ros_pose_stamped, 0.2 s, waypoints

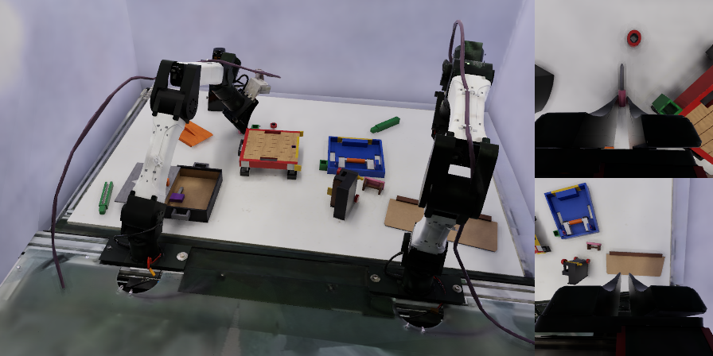R 248 -349 225, 57 -8 -82, -15 -99 -1, 14. L 540 175 22, 38 -42 -83, -75 -66 -1, 13. Camera -714 -79 863, 77 11 -63, 14 -99 0
right_pose: {position: {x: 0.2484, y: -0.3486, z: 0.2251}, orientation: {x: 0.950, y: -0.074, z: 0.303, w: 0.019}}
right_gripper: {position: 0.0141}
left_pose: {position: {x: 0.5396, y: 0.1749, z: 0.0219}, orientation: {x: 0.870, y: -0.395, z: 0.270, w: 0.119}}
left_gripper: {position: 0.0134}

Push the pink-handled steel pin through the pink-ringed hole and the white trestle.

right_pose: {position: {x: 0.2484, y: -0.3486, z: 0.2252}, orientation: {x: 0.950, y: -0.075, z: 0.302, w: 0.019}}
right_gripper: {position: 0.0143}
left_pose: {position: {x: 0.5374, y: 0.1757, z: 0.0219}, orientation: {x: 0.870, y: -0.395, z: 0.270, w: 0.119}}
left_gripper: {position: 0.0000}
